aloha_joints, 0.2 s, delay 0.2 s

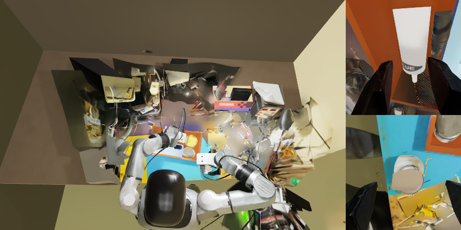R joints -79 -96 85 -40 39 34 49, 184 -170 115, -1 26 -97, 100 2 -1, 75. L joints -106 10 -123 24 -57 50 -32, 344 42 39, 27 20 -94, -95 19 -23, 35. Camera -12 -14 1113, 40 2 -92, 5 -100 0
[-1.842, 0.183, -2.147, 0.425, -0.988, 0.870, -0.564, 0.42, -1.379, -1.684, 1.479, -0.703, 0.688, 0.590, 0.849, 0.91]

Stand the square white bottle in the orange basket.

[-1.944, 0.232, -2.121, 0.331, -1.019, 0.901, -0.596, 0.42, -1.379, -1.684, 1.479, -0.703, 0.688, 0.590, 0.849, 0.92]
